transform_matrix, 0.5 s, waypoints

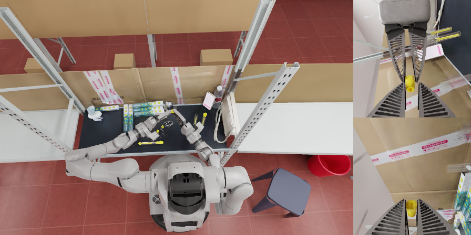R 507 22 236, 81 56 18, 11 17 -98, 22. L 501 60 238, 59 -80 -8, 17 21 -96, 26. Camera -173 45 1453, 46 -2 -89, -5 -100 0
right matrix: 0.578 0.107 0.809 0.507 -0.813 0.166 0.558 0.022 -0.074 -0.980 0.183 0.236; gripper: 0.022
left matrix: -0.790 0.168 0.589 0.501 -0.554 0.214 -0.804 0.060 -0.261 -0.962 -0.076 0.238; gripper: 0.026

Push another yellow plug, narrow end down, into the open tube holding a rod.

right matrix: 0.560 0.097 0.823 0.510 -0.827 0.014 0.561 -0.012 0.043 -0.995 0.088 0.227; gripper: 0.016
left matrix: -0.809 0.174 0.561 0.493 -0.489 0.330 -0.808 0.091 -0.325 -0.928 -0.182 0.227; gripper: 0.028
